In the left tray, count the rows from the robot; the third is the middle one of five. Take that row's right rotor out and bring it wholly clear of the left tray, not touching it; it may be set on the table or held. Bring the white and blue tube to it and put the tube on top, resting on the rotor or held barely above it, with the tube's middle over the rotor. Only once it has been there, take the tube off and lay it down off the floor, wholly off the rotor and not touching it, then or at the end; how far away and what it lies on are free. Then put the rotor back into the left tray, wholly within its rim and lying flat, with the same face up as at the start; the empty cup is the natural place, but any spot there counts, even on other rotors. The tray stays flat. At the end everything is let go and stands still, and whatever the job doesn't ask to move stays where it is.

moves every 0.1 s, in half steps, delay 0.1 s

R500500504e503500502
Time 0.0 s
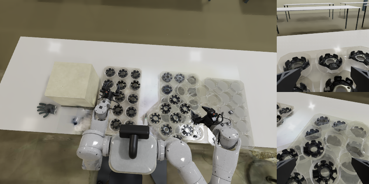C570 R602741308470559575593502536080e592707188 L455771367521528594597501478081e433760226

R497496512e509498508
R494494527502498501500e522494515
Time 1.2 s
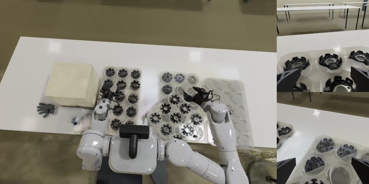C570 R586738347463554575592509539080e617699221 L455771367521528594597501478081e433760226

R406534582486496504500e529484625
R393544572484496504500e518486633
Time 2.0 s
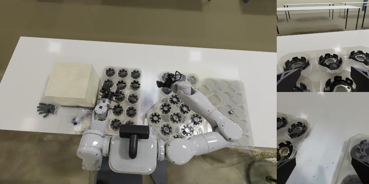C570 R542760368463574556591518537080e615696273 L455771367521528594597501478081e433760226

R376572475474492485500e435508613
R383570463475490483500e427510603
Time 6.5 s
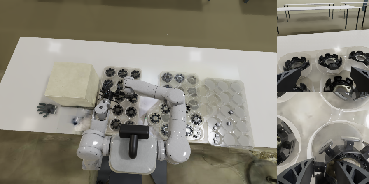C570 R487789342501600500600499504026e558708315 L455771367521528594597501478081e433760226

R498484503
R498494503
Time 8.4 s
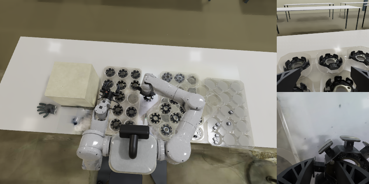C570 R521787346500600500594500465026e586706306 L455771367521528594597501478081e433760226

R506502497
hold
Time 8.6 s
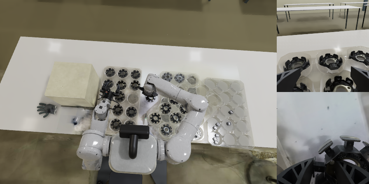C570 R522787346499600500593501464026e587706305 L455771367521528594597501478081e433760226

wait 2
R499514497
R499526497
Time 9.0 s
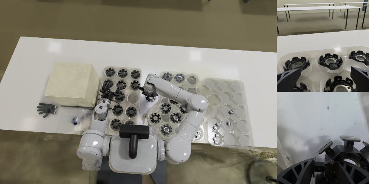C570 R522788346499600500593501464026e587707305 L455771367521528594597501478081e433760226

R501532498
R502532501
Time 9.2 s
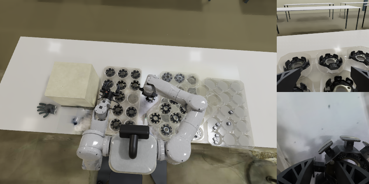C570 R522791346499600500593501464026e587708305 L455771367521528594597501478081e433760226

R502530501
R501528498
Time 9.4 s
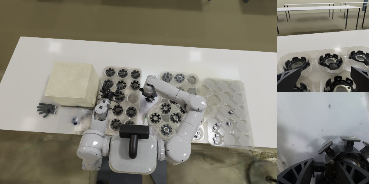C570 R522794346499600500593501464026e586709305 L455771367521528594597501478081e433760226

R501524498
R501522498
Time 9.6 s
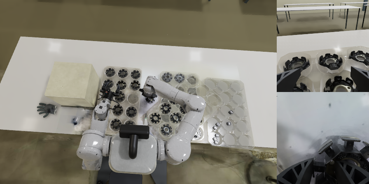C570 R522796346499600500593501464026e586710305 L455771367521528594597501478081e433760226

R501518498
R501516498
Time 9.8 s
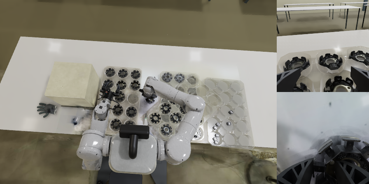C570 R522798346499600500593500464026e586711305 L455771367521528594597501478081e433760226

R500510500501498498515
R500504500501498498515
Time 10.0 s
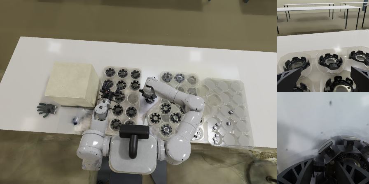C570 R522799346500600500593500464029e585711305 L455771367521528594597501478081e433760226

R500502500498498499512
hold
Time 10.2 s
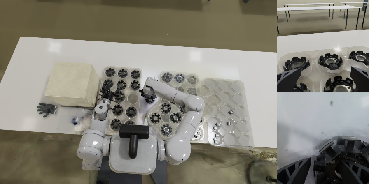C570 R522799346500600500594500465040e585711305 L455771367521528594597501478081e433760226

R501488498
R501476498
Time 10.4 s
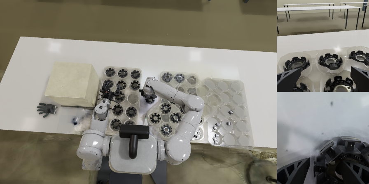C570 R522798346500600500594500465040e585711305 L455771367521528594597501478081e433760226

R502470501
R503472502
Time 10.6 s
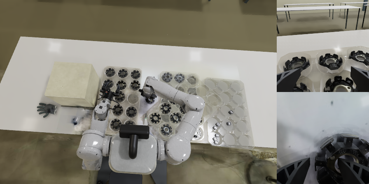C570 R522795346500600500594500465040e585710305 L455771367521528594597501478081e433760226

R502472501
R502484501
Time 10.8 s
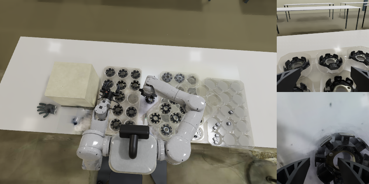C570 R522792346500600500594500465040e586709305 L455771367521528594597501478081e433760226

R503496502
R504500500
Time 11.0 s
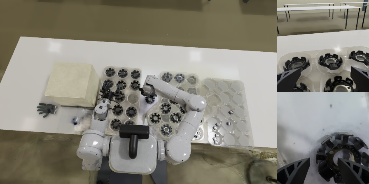C570 R522792346500600500594500465040e586708305 L455771367521528594597501478081e433760226

hold
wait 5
R496500495e500500500
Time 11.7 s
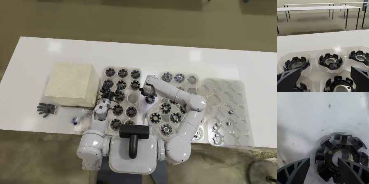C570 R522792346500600500594500465040e586708305 L455771367521528594597501478081e433760226

R486498485503502499500e496498502
R470494469504504498500e492494507
R458492453502502497500e485490510
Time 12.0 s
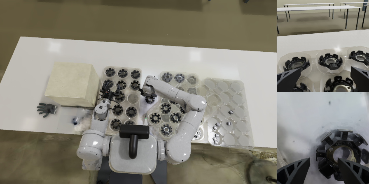C570 R520791343501600501593499462040e586707306 L455771367521528594597501478081e433760226

R449490436503502495500e480488514
R451488421504504493500e478486515
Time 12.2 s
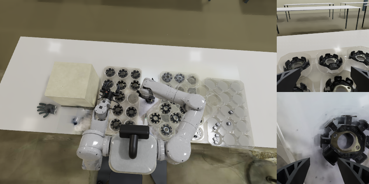C570 R515790338503600502592498460040e584706307 L455771367521528594597501478081e433760226

R455488407504504493500e475484516
R464488398502504492500e475482516
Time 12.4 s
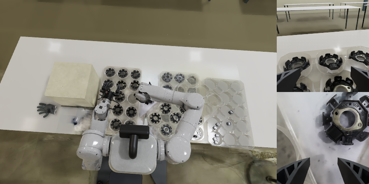C570 R511789329506600504590496457040e582705308 L455771367521528594597501478081e433760226

R475488391501502491500e473482515
R487490391502504492500e473480515
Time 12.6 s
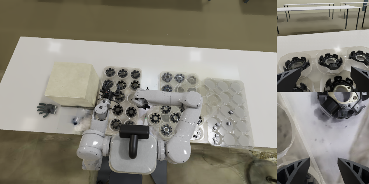C570 R508787318509600504589494455040e579703310 L455771367521528594597501478081e433760226

R499490393503504490500e474480513
R510490399502504489500e475482511
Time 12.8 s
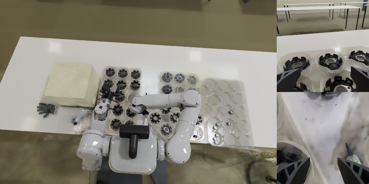C570 R508786307513599505587491452040e577701311 L455771367521528594597501478081e433760226

R514490411501502491500e478484510
R519492428500502493500e483486506
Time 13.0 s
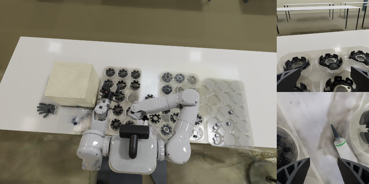C570 R510785298516599505586489450040e575699312 L455771367521528594597501478081e433760226

R518494446501502494500e487490506
R512496468e491494504
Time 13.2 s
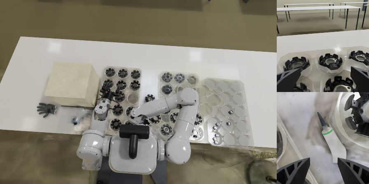C570 R512785292518598505585486449040e573698312 L455771367521528594597501478081e433760226

R504498486e495498501
hold
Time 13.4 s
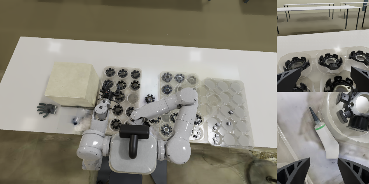C570 R513784291519598505585486449040e573698313 L455771367521528594597501478081e433760226

hold
hold
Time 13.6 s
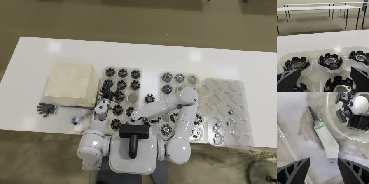C570 R513784291519598505585486449040e573698313 L455771367521528594597501478081e433760226

hold
R503510499499504497500
R508520498499508497500
R506516497
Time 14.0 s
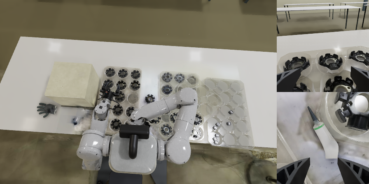C570 R513786291520598504584485447040e573699313 L455771367521528594597501478081e433760226

R506514497498504499500
R507516500499506497500
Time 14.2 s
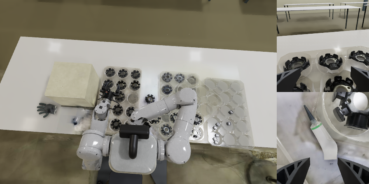C570 R514787290520598504583485446040e573700313 L455771367521528594597501478081e433760226

R510518499499508497500
R507516500499506497500e506520497
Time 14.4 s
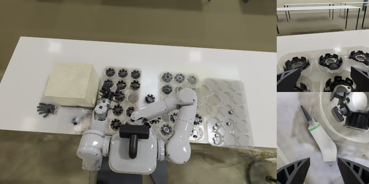C570 R515789290522598503581484444040e573701312 L455771367521528594597501478081e433760226

R507516500499506497500
R506514497498506499500
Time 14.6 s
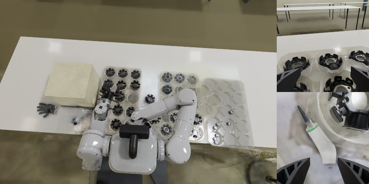C570 R515790290523597503580483443040e573702312 L455771367521528594597501478081e433760226

R505512499
R504512500498504499500
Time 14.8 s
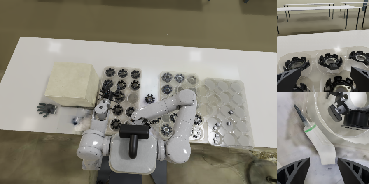C570 R516792290523597502580483442040e573703312 L455771367521528594597501478081e433760226

R504510500499506497500
R504510500
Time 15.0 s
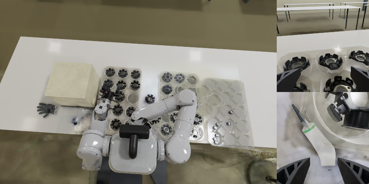C570 R516793290524597501578482441040e573704312 L455771367521528594597501478081e433760226

R504510498498504499500
R503508499
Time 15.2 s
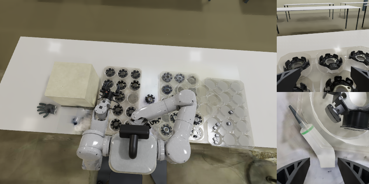C570 R517793290524597501578481440040e574705312 L455771367521528594597501478081e433760226

R504508500
R504506500500502500500
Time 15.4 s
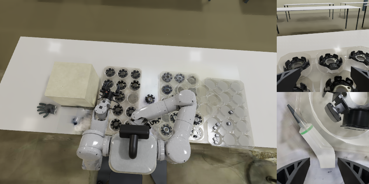C570 R517794290524597500577481439040e574705312 L455771367521528594597501478081e433760226

R503506499501504498500
R502508501
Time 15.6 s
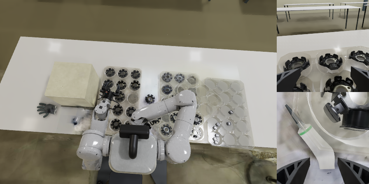C570 R517794290524597500576481438040e574705311 L455771367521528594597501478081e433760226

R503508499
R503508499498502499500
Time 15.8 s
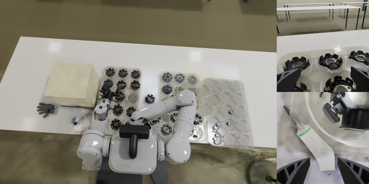C570 R517795290525597500576481438040e574706311 L455771367521528594597501478081e433760226

R502508501
R502508501498504499500
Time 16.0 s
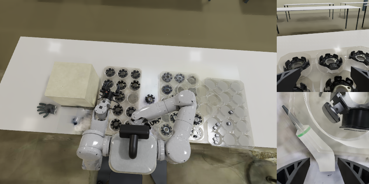C570 R518796290525597500576480438040e574706311 L455771367521528594597501478081e433760226

R503508499
R503508499
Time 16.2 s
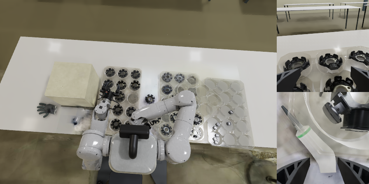C570 R518797290525597499575480437040e574707311 L455771367521528594597501478081e433760226

R503506499
hold
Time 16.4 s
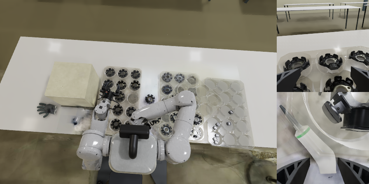C570 R518797290525597499575480437040e574707311 L455771367521528594597501478081e433760226

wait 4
R504508500
R508518502
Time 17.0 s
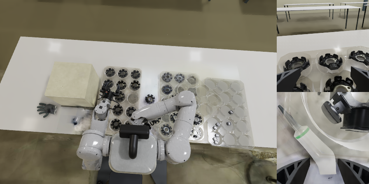C570 R518798290525597499575480437040e574708311 L455771367521528594597501478081e433760226

R507518500
R503514499
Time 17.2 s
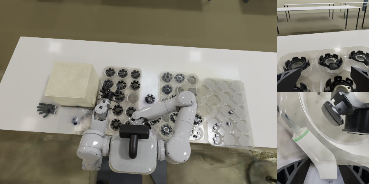C570 R519800290525597499575480437040e575708311 L455771367521528594597501478081e433760226

R500508500500500500470
R500504500500500500470
